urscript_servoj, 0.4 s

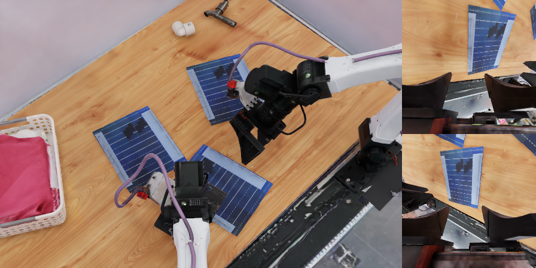R joints 43 77 53 -34 -8 36, 193 -57 112, 28 48 -83, 22 -88 -43, 87. L joints -41 58 38 -43 -1 -57, 154 139 85, 34 -28 -90, 22 -90 37, 88. Camera -190 460 1186, 39 -36 -85, -68 -74 0
servoj([0.7541, 1.3353, 0.9240, -0.5939, -0.1460, 0.6368]) # right
rq_move(2) # right
servoj([-0.7131, 1.0090, 0.6681, -0.7587, -0.0176, -0.9906]) # left
rq_move(1) # left

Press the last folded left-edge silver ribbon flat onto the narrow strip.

servoj([0.6838, 1.2475, 0.8507, -0.6286, -0.2089, 0.5594]) # right
rq_move(1) # right
servoj([-0.6720, 0.9310, 0.6903, -0.8087, 0.0244, -0.9373]) # left
